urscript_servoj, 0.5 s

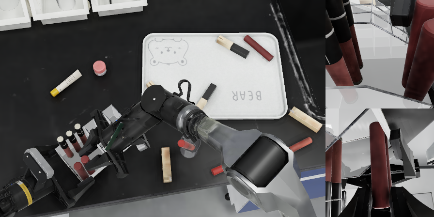R joints 35 129 -91 68 60 74, 297 123 97, -23 79 -57, -96 -27 1, 17. L joints 10 118 -28 73 -63 -9, 312 167 27, 47 -78 -41, -85 -52 1, 93. Camera 0 8 968, 41 -7 -91, -17 -99 0
servoj([0.6184, 2.2495, -1.5936, 1.1886, 1.0423, 1.2886]) # right
rq_move(212) # right
servoj([0.1755, 2.0666, -0.4968, 1.2661, -1.0949, -0.1536]) # left
rq_move(13) # left

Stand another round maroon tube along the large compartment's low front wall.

servoj([0.6210, 2.2505, -1.5883, 1.1899, 1.0285, 1.2878]) # right
rq_move(252) # right
rq_move(40) # left
